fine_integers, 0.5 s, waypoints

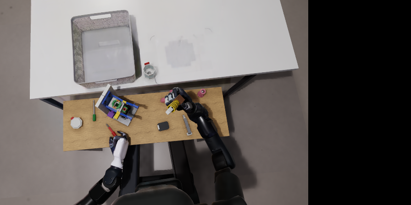R 375 -137 296, -19 -4 98, 87 47 19, 28, tips -55 89 160, -59 137 172, -48 91 112, -66 101 104, -85 106 97. L 326 160 -48, 81 46 -37, 50 -87 2, 35, tips -5 92 163, -6 152 170, 13 109 112, 26 107 111, 47 108 113. Camera 208 -24 1061, 22 -3 -97, -16 -99 -1
37499,-13739,29616,1370,-1552,-10795,2763,-5461,8921,15986,-5900,13702,17199,-4803,9069,11199,-6582,10062,10393,-8452,10573,9658,32627,16038,-4767,-23112,-6402,-15752,3525,-470,9159,16301,-582,15177,17005,1266,10914,11243,2639,10653,11105,4680,10843,11334

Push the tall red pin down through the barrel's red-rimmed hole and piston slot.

37320,-13584,29662,1381,-1597,-10774,0,-5466,8849,16014,-5898,13676,17194,-4798,9071,11190,-6582,10062,10393,-8452,10573,9658,32433,15921,-6627,-23102,-6318,-15804,3310,-469,9188,16297,-582,15174,17005,1265,10916,11238,2639,10653,11105,4680,10843,11334
